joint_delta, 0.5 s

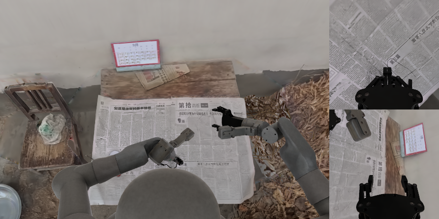R joints 45 68 -57 -96 12 -13 39, 488 -192 263, 44 70 -56, 75 6 66, 62. L joints -46 20 77 -92 -99 58 48, 368 -38 69, 18 -27 -95, -68 -73 8, 1. Camera 19 -3 1293, 44 2 -90, 3 -100 -1

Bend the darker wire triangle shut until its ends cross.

R500500500500500500500501 L430368592644379557573499
